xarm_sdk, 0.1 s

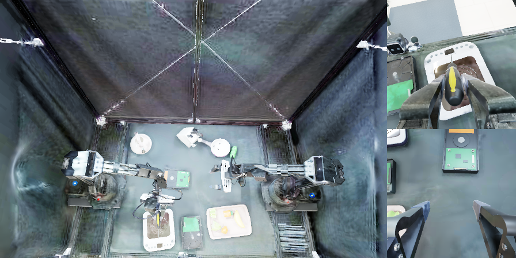R 39 -89 131, -1 58 -82, 100 -1 -1, 64. L -149 164 153, -79 4 -61, 11 99 -9, 20. Camera -234 23 1242, 45 -1 -89, 1 -100 2
right.set_servo_cartesian([38.6, -89.1, 131.2, -179.1, -35.2, 89.1])
right.set_gripper_position(834)
left.set_servo_cartesian([-148.6, 163.9, 153.3, -172.0, -51.8, 167.3])
left.set_gripper_position(262)

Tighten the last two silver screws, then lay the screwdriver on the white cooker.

right.set_servo_cartesian([36.6, -89.5, 132.1, -179.1, -35.1, 89.1])
right.set_gripper_position(850)
left.set_servo_cartesian([-164.2, 174.2, 122.9, -178.3, -62.4, 176.6])
left.set_gripper_position(2)
